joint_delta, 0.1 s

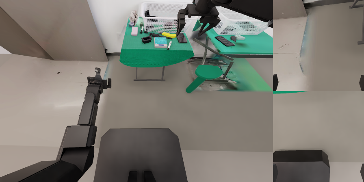R joints -90 37 85 -88 -84 -51 89, 647 -216 245, 14 0 -99, -1 -100 0, 99. L joints 6 -9 1 87 -1 -1 -35, 607 276 -49, 84 10 -54, 1 -99 -17, 99. Torso joints 200. Base. Camera 218 27 460, 50 0 -87, 0 -100 0

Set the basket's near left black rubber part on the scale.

L500500500500500500500499 B510501500
